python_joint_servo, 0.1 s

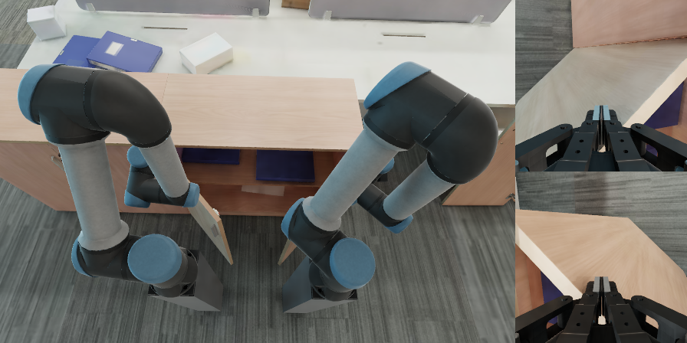R joints -225 -62 149 -192 -76 47, 401 -381 389, 34 0 -94, -94 0 -34, 1. L joints -186 -59 150 -201 -88 -96, 399 353 386, 34 0 -94, 94 0 34, 1. Camera -150 2 1402, 48 -1 -88, 2 -100 2
right.servo_j([-3.932, -1.076, 2.604, -3.351, -1.328, 0.814])
right.gripper.move(0.001)
left.servo_j([-3.248, -1.024, 2.624, -3.514, -1.535, -1.673])
left.gripper.move(0.001)

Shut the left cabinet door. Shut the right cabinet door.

right.servo_j([-3.882, -1.066, 2.594, -3.356, -1.341, 0.861])
right.gripper.move(0.000)
left.servo_j([-3.285, -1.029, 2.609, -3.495, -1.522, -1.708])
left.gripper.move(0.000)
